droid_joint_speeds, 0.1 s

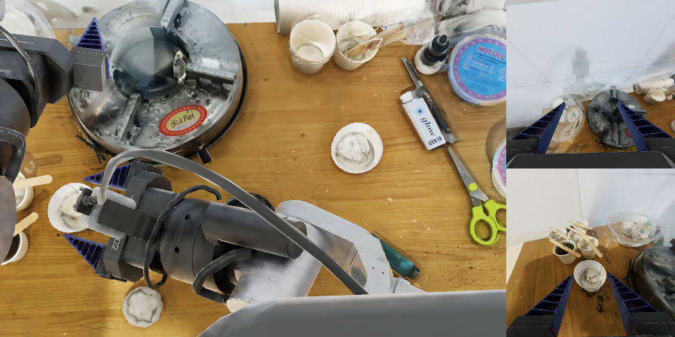R joints -22 -9 57 -88 -31 26 -111, 276 216 45, 30 85 -44, 94 -33 0, 69. L joints -8 10 7 -138 15 84 93, 440 214 222, 80 -14 -58, -18 -98 -1, 103. Camera 148 19 880, 19 -1 -98, -5 -100 0

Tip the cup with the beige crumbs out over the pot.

[-0.32, 0.11, 0.23, 0.50, -0.02, -0.34, 0.21, 0.34, 0.00, 0.00, 0.00, 0.00, 0.00, 0.00, 0.00, 0.00]
